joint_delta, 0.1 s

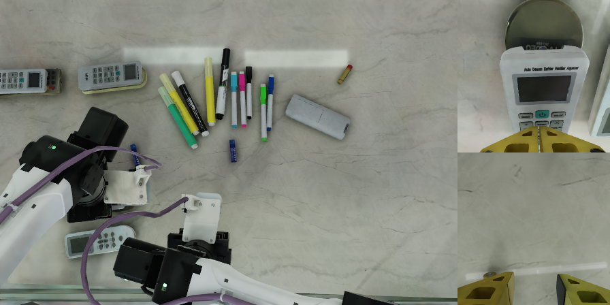R joints 75 118 85 -57 20 78, 156 47 40, 32 -10 -94, -8 -99 8, 27. L joints -21 90 57 -62 -10 62, 230 248 64, -4 20 -98, -99 -11 1, 0. Camera 151 -1 847, 20 1 -98, 0 -100 -1

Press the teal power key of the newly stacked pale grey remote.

R383406430524467419501 L501501487515499506500
